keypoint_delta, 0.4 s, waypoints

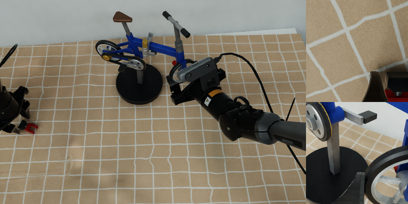R 80 647 443, -43 40 81, 87 -8 49, 79. L -367 754 352, 0 100 1, 37 -1 93, 44. Camera 776, 0 88 48, 100 0 0

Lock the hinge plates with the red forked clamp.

R500500500535497520465503479 L501507500502500502499499494
